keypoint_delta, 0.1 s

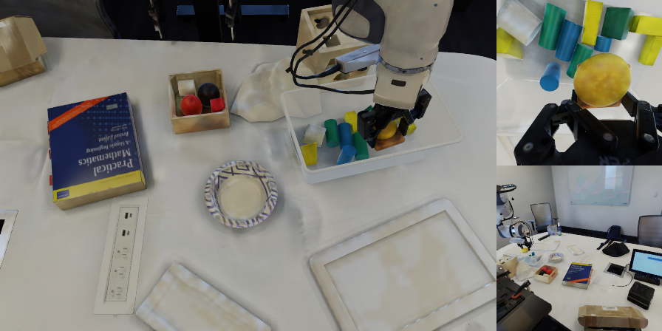R 283 660 406, 13 98 -14, 93 -8 36, 67. Camera 749, -1 89 46, 100 1 0

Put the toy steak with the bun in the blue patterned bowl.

R416442495529497517460503475
